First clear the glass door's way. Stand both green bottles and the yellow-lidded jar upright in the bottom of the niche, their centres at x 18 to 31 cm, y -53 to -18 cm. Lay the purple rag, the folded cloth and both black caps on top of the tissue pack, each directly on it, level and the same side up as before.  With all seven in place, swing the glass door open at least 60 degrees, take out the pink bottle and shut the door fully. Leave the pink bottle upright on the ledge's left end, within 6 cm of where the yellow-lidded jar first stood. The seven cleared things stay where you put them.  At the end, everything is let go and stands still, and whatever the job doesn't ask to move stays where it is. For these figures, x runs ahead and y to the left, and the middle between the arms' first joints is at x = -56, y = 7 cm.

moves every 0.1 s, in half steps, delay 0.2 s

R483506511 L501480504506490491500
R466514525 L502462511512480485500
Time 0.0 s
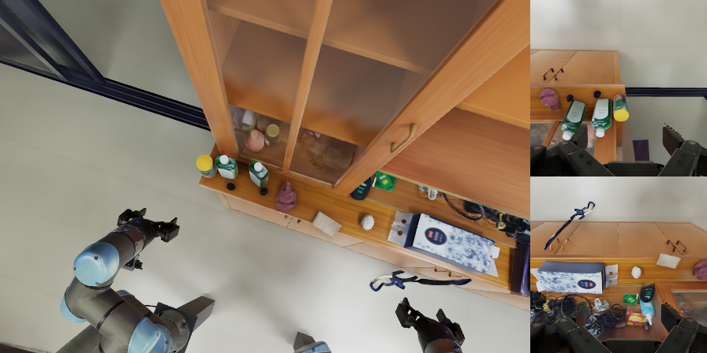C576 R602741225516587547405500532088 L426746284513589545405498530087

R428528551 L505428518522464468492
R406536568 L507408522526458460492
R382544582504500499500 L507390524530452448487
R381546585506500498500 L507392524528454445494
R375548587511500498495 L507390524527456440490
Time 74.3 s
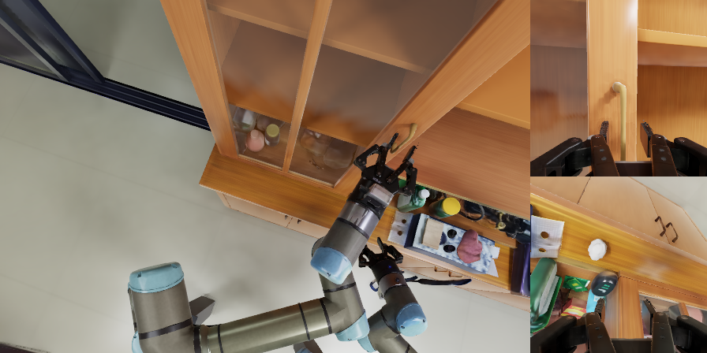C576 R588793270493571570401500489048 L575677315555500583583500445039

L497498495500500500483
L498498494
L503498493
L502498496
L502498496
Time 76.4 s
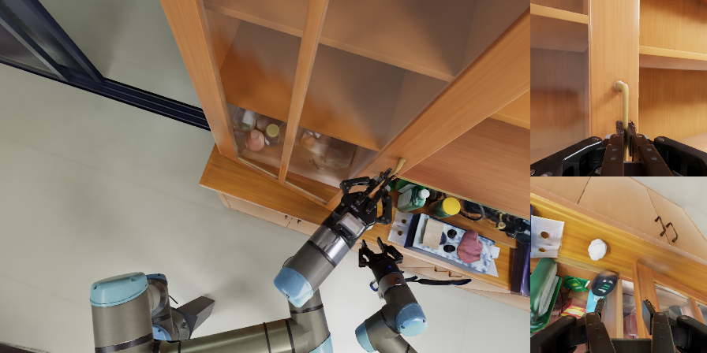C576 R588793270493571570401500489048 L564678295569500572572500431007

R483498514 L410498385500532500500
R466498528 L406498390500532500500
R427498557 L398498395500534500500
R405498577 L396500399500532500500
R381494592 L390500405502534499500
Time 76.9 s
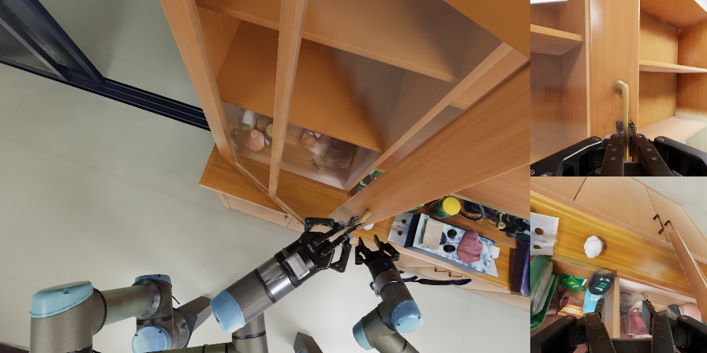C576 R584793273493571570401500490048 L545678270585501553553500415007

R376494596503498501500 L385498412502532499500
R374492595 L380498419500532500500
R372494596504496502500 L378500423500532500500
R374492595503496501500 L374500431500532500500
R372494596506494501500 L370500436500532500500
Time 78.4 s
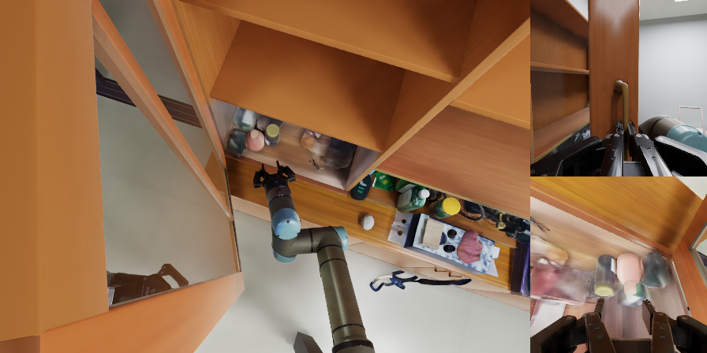C576 R502790337486565575402500482048 L471677232600500491491500400007

R476576589
R482556566
R493532529
R496514512
hold
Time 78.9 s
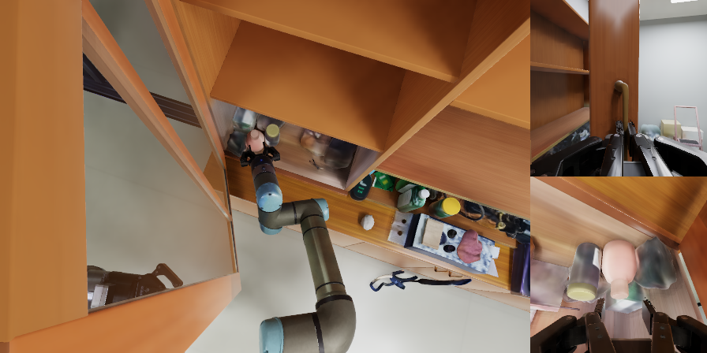C576 R492803358485564575402500481048 L469677232599500489489500401007

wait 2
R499520523
R499536544
R494552567
R494558569
R493550558
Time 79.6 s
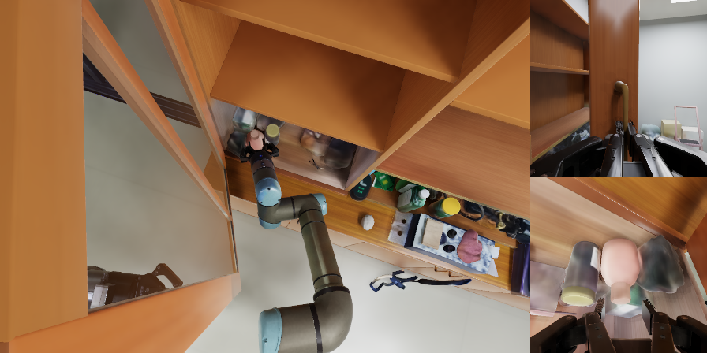C576 R492808364485564575402500481048 L469677232599500489489500401007

R493540543
R495524525
R496520519
R498510508500500500460
R499504503500500500460
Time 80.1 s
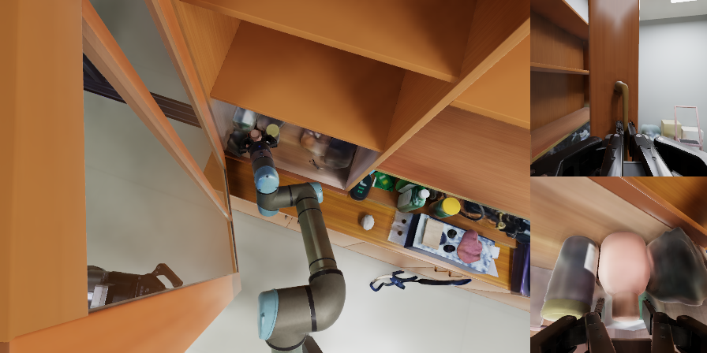C576 R490816373485564575402500481048 L469677232599500489489500401007

R499500498500500500460
R499500498500500500467
R499500498500500500467
R500500500500500500467
R500480500
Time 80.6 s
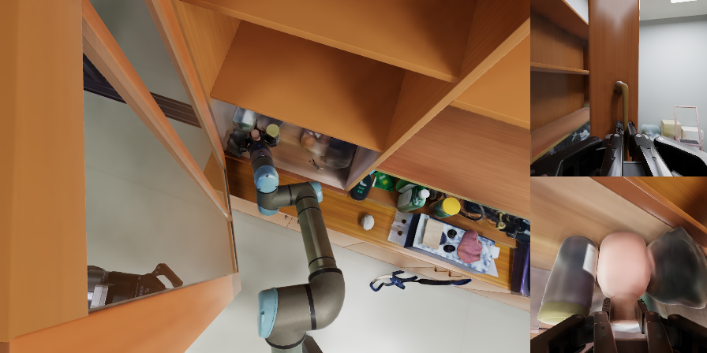C576 R490816374485564575402500481033 L469677232599500489489500401007

R500460500
R506446469
R515444439
R532460391500502500490
R546468372500504500490
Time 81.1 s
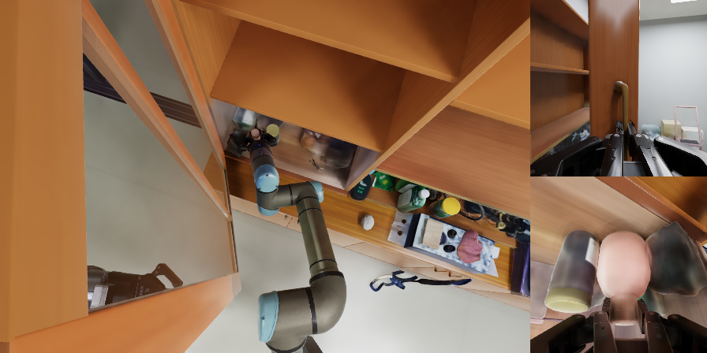C576 R491810368485565575402500481033 L469677232599500489489500401007

R567476363 L511500502500498500500
R581476370503504501490 L524500503500496500500
R602478383503504501490 L546500507500490500500
R611478389 L560502510500486500500
R621480401500504500490 L585502515500480500500
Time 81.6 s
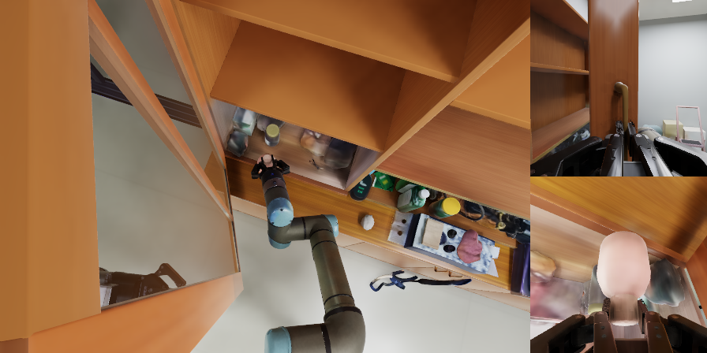C576 R504805342487565575401500483033 L471677232600500491491500400007

R622480405 L598502520500476500500
R628482411502504499490 L621502532500472500500
R629482413 L631502540500470500500
R630484414502504499490 L640502550500468500500
R630482414 L640502557498466501500
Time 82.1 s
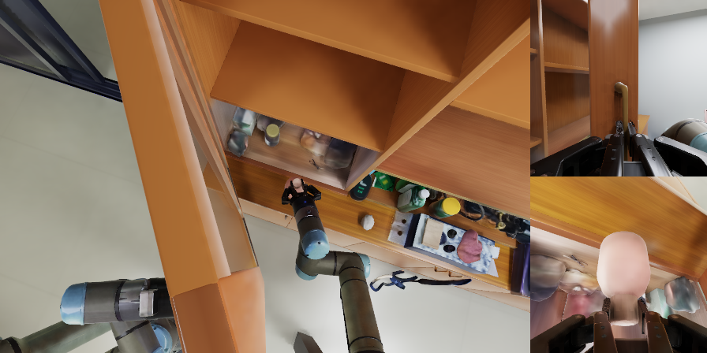C576 R531802320489565575401500486033 L492677237600500508508501400007

R630484414 L637504567498468501500
R633486415500502500490 L634502573500468500500
R634488419 L629502579500468500500
R635488421502504499490 L626502586500466500500
R632492427 L619502593500466500500
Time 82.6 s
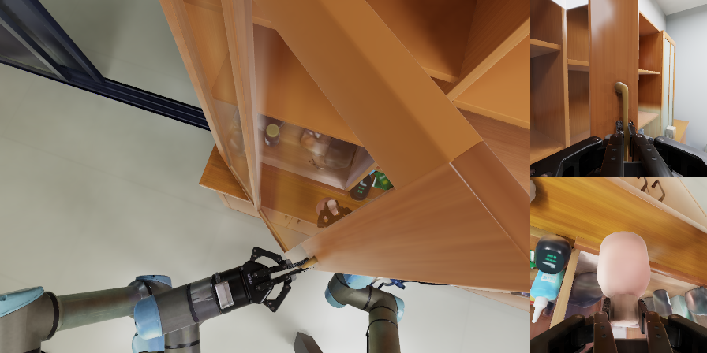C576 R561799300491565576401500488033 L523677252594500533533500406007

R627494431 L615502598500468500500
R602498448 L608502606500468500500
R577496460 L603502609500468500500
R538498481 L596502616500466500500
R519498492 L591502620500466500500
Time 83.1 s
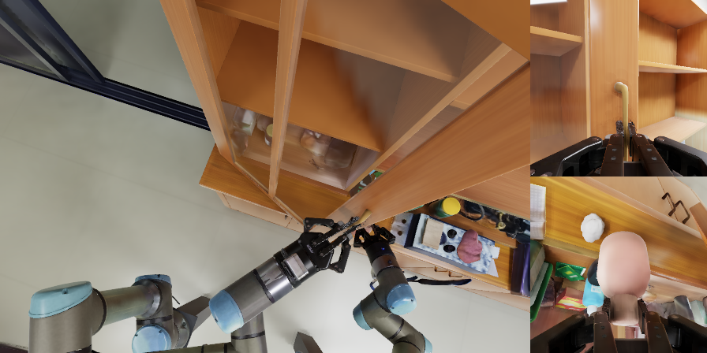C576 R589799284492565576401500490033 L551677277581500559559500419007

L580502618500470500500
L568502611500472500500
L552502595500478500500
L543502585500480500500
L531502564500486500500
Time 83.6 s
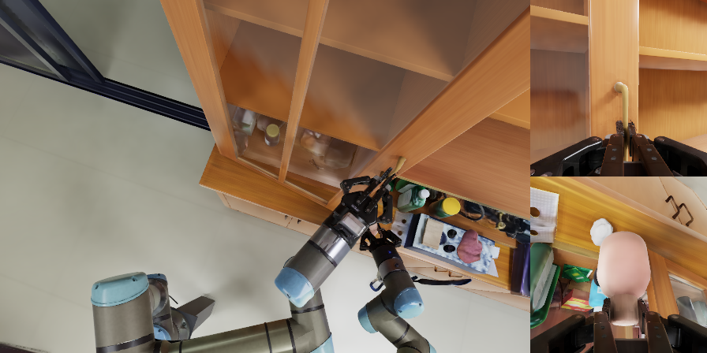C576 R591798283492564576401500490033 L568677302564500577577500436007

L523502552498486501500
L515502533498492501500
L512502528500494500500
L508502519
L506502515500496500500
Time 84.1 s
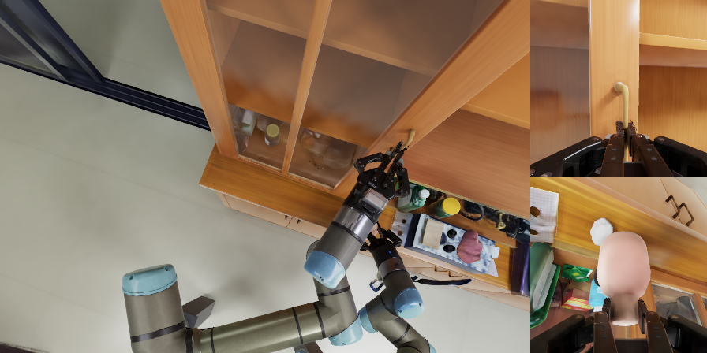C576 R591798283492564576401500490033 L573677313557500582582500443007

L504502507
L503502505
hold
hold
hold
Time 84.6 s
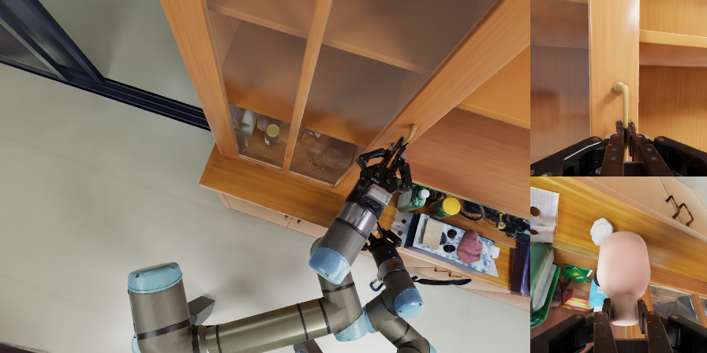C576 R591798283492564576401500490033 L574677315555500583583500445007

hold
L500502500500500500529
L501502497500500500529
R483500507 L489504481500500500528
R467500515 L477506462500500500516
R428500532 L452480436500500500505
R404500543 L436454423
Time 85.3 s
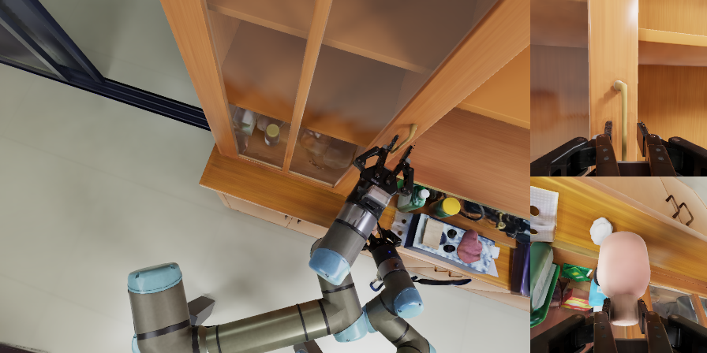C576 R589798285492564576401501490033 L573678312555500583583500445036

R376502555 L430412429
R372504558 L436388444
R366506559 L444370463
R367508556 L448370470
R366510555 L462396483
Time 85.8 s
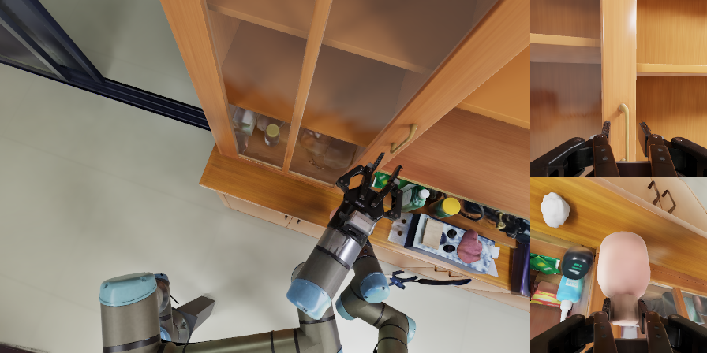C576 R567798295492564576401501490033 L561663300555501583583500445036

R366512555 L471420489
R364512556 L485458496
R366514555 L491478497
R364514553 L496496498
R364514553 L497498499
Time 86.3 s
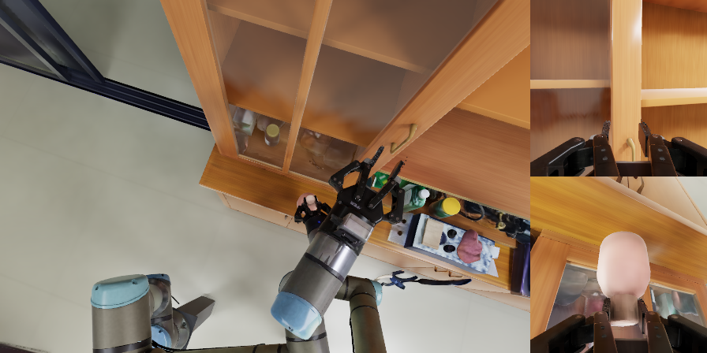C576 R533801309492564576401501490033 L554645297555500583583500445036

R364514553 L497498499
R366516555 L497496499
R366516555 L497496499
R366516555
R366516552
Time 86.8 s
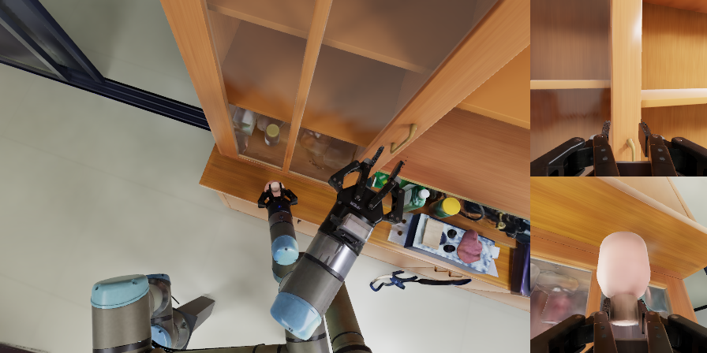C576 R503804321492564576401501490033 L554645296555500583583500445036

R364518553
R364518553
R364520553
R366520552
R366524552
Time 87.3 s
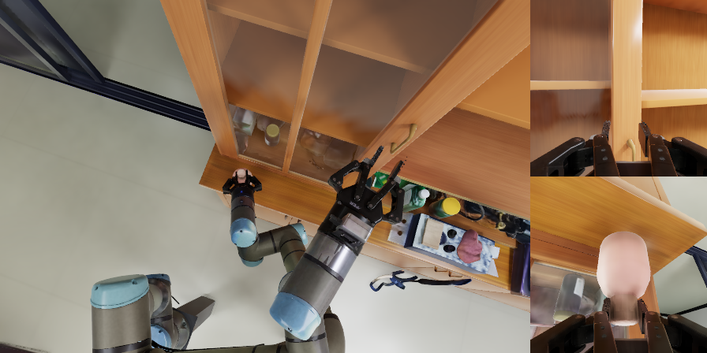C576 R473807334492564576401501490033 L554645296555500583583500445036

R388538545
R408552536
R452562518
R478560507
R500546500
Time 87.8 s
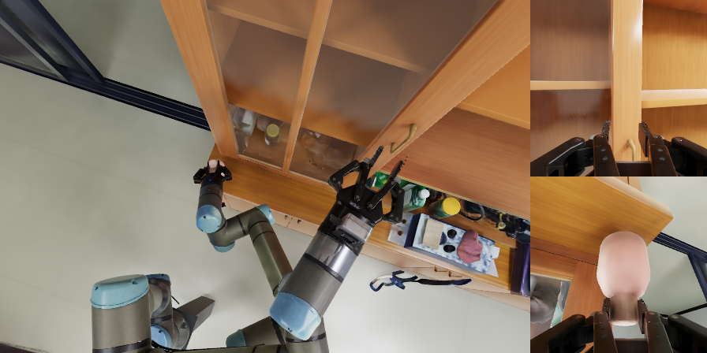C576 R450815343492564576401501490033 L554645296555500583583500445036

R502536499
R502516499
R502510499
R501504497
R501504497
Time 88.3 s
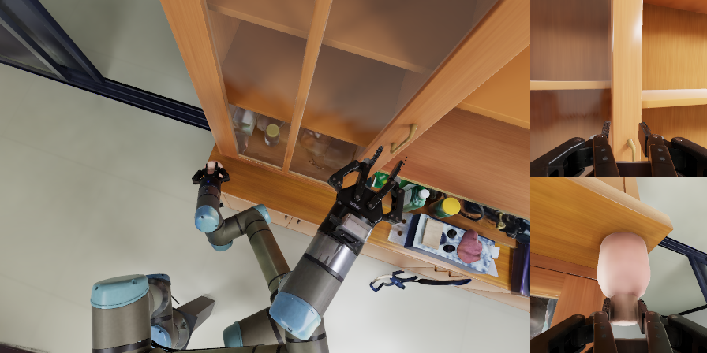C576 R449822343492564576401501490033 L554645296555500583583500445036

R501504497
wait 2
R502502499498500501519
R502500499498500501519
R502486482498500501519
R504466463500500500511
R511436430
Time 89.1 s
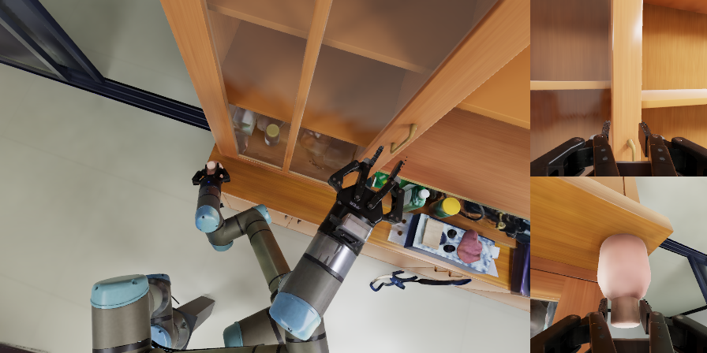C576 R449823343492565576401500490052 L554645296555500583583500445036

R517418411
R526408396
R530408395
R528424413
R523440434
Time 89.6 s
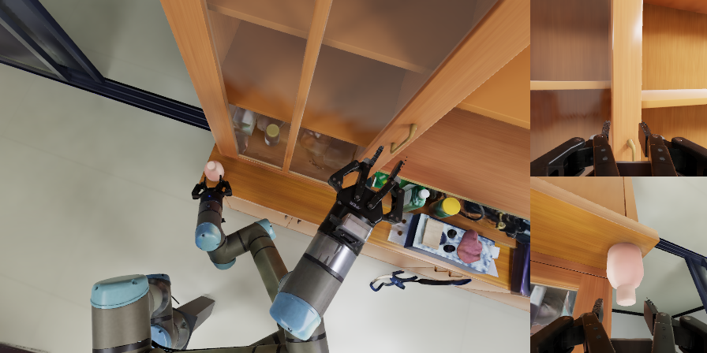C576 R454807323492565575401500490052 L554645296555500583583500445036

R512468468
R504484485
R500496500
hold
hold
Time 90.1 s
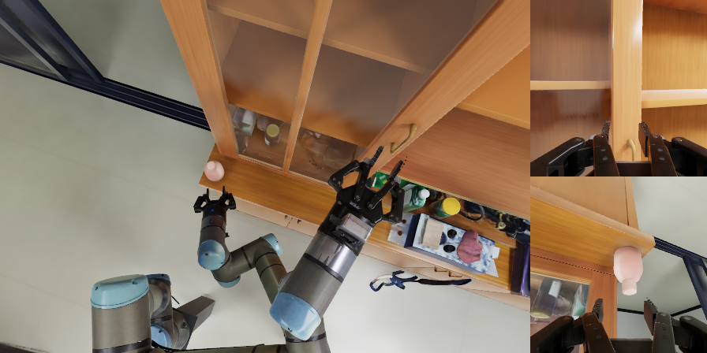C576 R457800315492565576401500490052 L554645296555500583583500445036

hold
hold
hold
hold
hold
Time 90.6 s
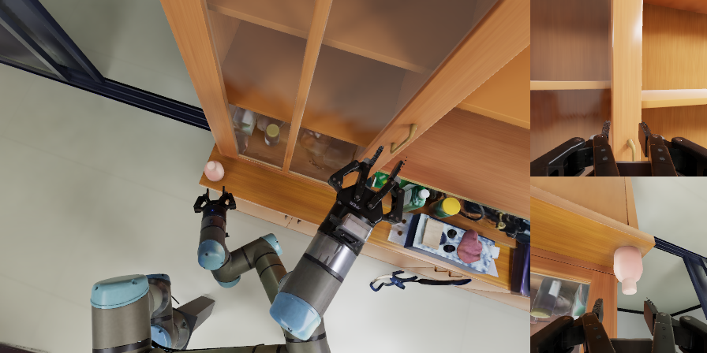C576 R457800315492565576401500490052 L554645296555500583583500445036

hold
hold
hold
hold
hold
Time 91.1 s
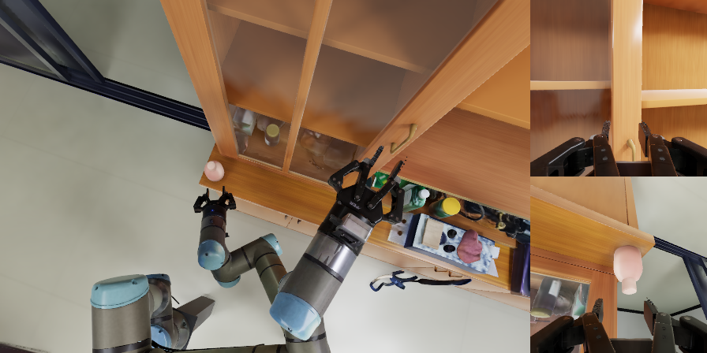C576 R457800315492565576401500490052 L554645296555500583583500445036

done
